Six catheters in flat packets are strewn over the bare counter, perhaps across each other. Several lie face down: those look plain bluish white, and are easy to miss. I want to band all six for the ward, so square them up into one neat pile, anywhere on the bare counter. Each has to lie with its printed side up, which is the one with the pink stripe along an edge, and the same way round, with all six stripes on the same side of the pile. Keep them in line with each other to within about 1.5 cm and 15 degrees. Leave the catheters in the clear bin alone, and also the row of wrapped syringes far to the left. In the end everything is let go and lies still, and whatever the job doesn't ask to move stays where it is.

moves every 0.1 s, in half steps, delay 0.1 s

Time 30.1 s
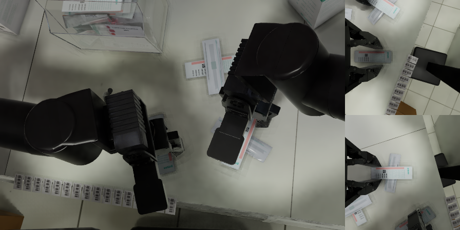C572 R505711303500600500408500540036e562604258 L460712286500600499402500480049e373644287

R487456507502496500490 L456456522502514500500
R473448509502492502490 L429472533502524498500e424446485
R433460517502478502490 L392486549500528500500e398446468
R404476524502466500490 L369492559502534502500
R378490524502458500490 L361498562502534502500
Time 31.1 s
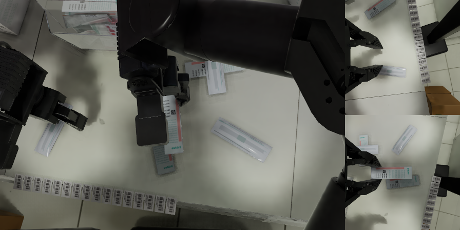C572 R464701311500600500400500490036e531601279 L411704304500600500407500536049e342629274

R449500511500484500490 L458496520500508500500e493506493
R477500506500494502490e487520509 L483498512e498508498
R494500505e504516504
R496500498
hold
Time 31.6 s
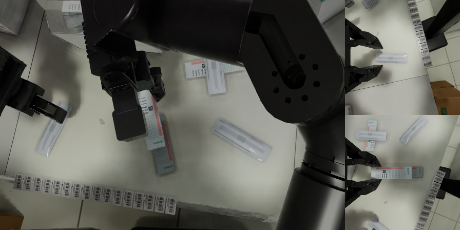C572 R454701313500600500402500480036e522605283 L403704308500600500409500541049e340630272

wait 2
R503506492 L498508498500502500500
R506512481 L496514498
R512530457 L494534497
R516544440500498498490 L492552497
R513542450 L493546493
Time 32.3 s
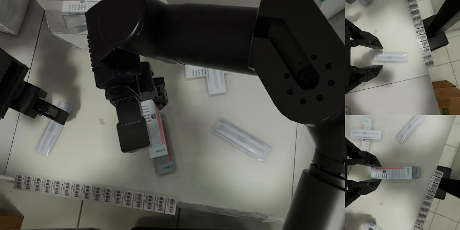C572 R456705308500600501402500480035e525606282 L402708308500600501410500543049e340631271

R507532473e514528501 L497530494
R503518492e512526501 L500518498500500500496
R497510492 L500512500
R498504498498500502516 L502506500500500500493
R500502500500500500516 L500504500500500500494
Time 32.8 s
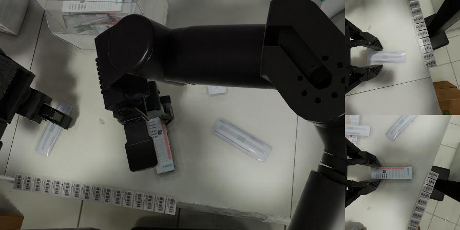C572 R457711303500600500402500479036e528610282 L401714307500600500410500543047e340634271

R500494502500500500512 L498506500500500500491
R500484500500500500505 L498506498500500502493
R498460500500498504500 L498506498498500502489
R498440502501494508500 L498508496498500502491
R496436504504482522500 L496506496498500502493
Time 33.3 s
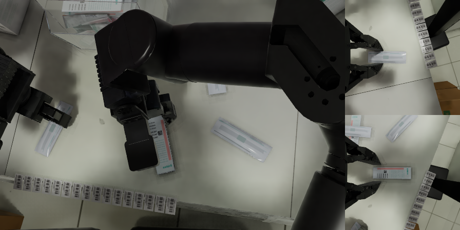C572 R457707302499600500402498478050e531609281 L402714308501600500410501543037e340634271

R496438504508470535500 L496504496498500502495
R498438502513460549500 L498502496500500502495
R496436500516454559500 L498500496500500502495
R497438494522454562500 L498482496500500500506
R497438494526456562500 L498464498
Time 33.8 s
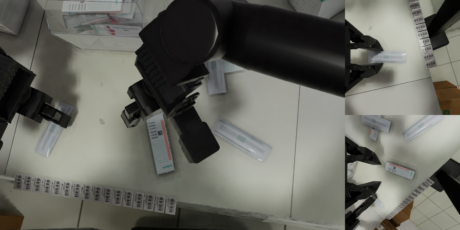C572 R456691303458591504424467444050e549609271 L402713307500600500410500543036e340634271

R495438490532458561500 L506448503499490492500
R495438492536462563500 L514442503498480484500
R497440486540468560500 L524448504497462470500e462500458
R501442488544472560500 L538454500492448461500e452510438
R501444486546476560500 L541462492482440456500
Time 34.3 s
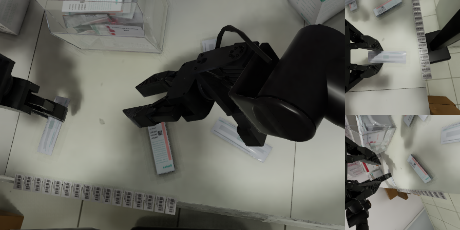C572 R454673303414551506473465410050e570623250 L407701307518598499404517524036e335631265

R503452488546482560500 L543466490477438452500
R503464486541490552500 L541466492471440453500
R503474492534496543500 L539466488465442453500
R501486494519498526500 L541466490459446454500
R502498498507500513500 L541468490453452454500
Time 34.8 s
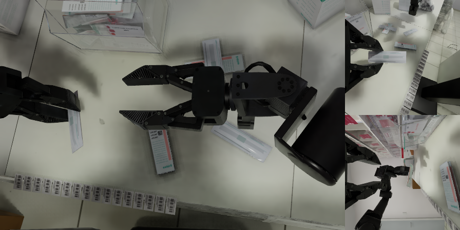C572 R454660301400505506494498400050e576633237 L421689305561579496425556464036e325632250

R500500498505500506500 L543470490447456453500
L543472488445460453500
L543474488441466456500
L545472485437472456500
L549472487435478456500
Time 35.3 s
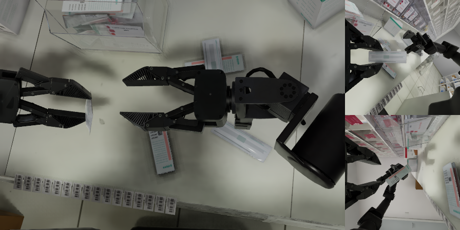C572 R454659301400500506494501400050e575635238 L434678304591541495473548416036e323635244

L551472487433484454500e511546505
L545478487442490460500e515548507
L539484486448494465500
L525492489466500479500
L515498492483502490500
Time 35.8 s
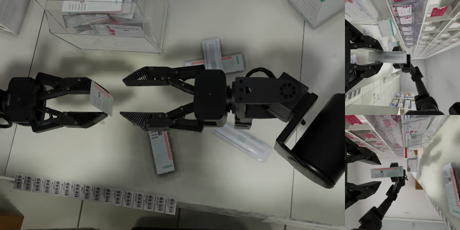C572 R454660301400500506494501400050e575635238 L444670302600503495494505400036e326643246

L506500497494500497500
L504502496
hold
hold
hold
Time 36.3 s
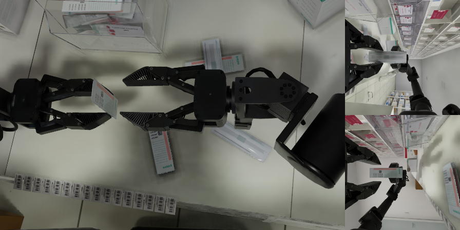C572 R454660301400500506494501400050e575635238 L446669301600500494494501400036e326644247

R494496501
R486494501
R468490501
R452484503
R456484500
R468490499
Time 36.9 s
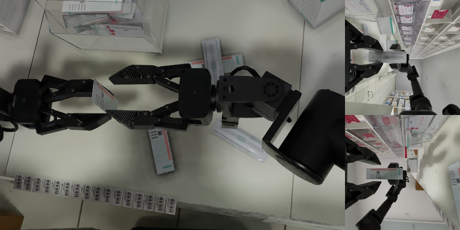C572 R447659302400501506494500400050e574636242 L446670301600500494494500400036e326644247

R482494500500498500496
R490496499
R496496500502500500478
R498498500502500500480
R500496500500500500486
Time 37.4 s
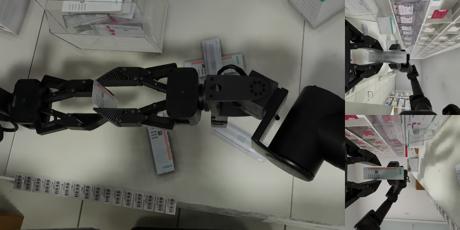C572 R443658302400501506494500400039e572637244 L446670301600500494494500400036e326644247

R500496500500500502492
R500496500500500502492 L500500500500500500514
R500496500500500500492 L500500500500500500514
L492500501500500500511
L484500502500500500505
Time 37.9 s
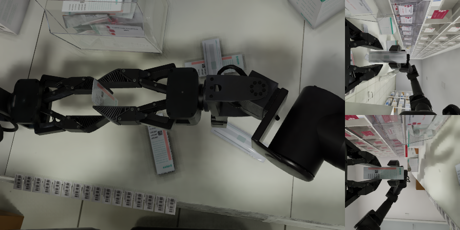C572 R443658302400500506494500400036e572637244 L446670301600500494494500400047e326644246

R500502500498500498490 L458502504501500508500
R502506502493500495490 L436502506502500516500
R506522503480502478490 L433502513504498538500
R509534505468502465490 L441504512506498558500
R513536507461508454490 L449494511511500567500
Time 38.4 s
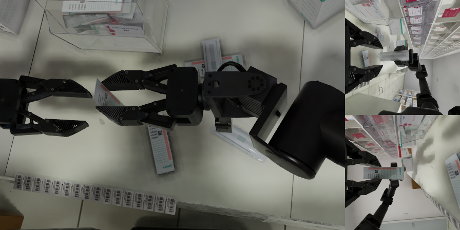C572 R444662302401512506493489401036e572633246 L434674301597521493493497400049e322636241

R515546511454512442490 L453492513511500573500
R515544507454516440490 L467484511512500559500
R515544513456522440490 L481478510512502543500
R515548513460528438490 L494486505506504523500
R516552515462532437490 L505484506505502508500
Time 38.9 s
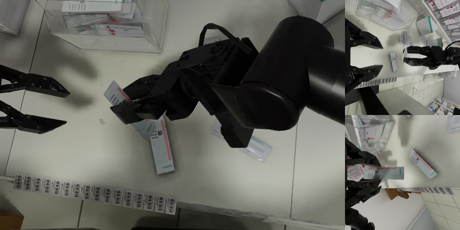C572 R449677304422562505461457419036e564620258 L423676302573568495495498400049e321627240

R518554514466536439490 L502494504
R520558516470542437490 L504494502
R521560512476546436490 L504496502
R523560512480546436490 L502496504
R521554508486542443490e403460536 L502496502
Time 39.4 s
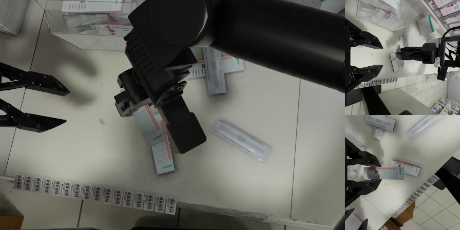C572 R453691306469595502414473456036e542607276 L423675302571570495494499400049e321627242

R517546510493536452490e414474527
R515528505497522468490
R508516503498512484490
R502506502499504494490
hold
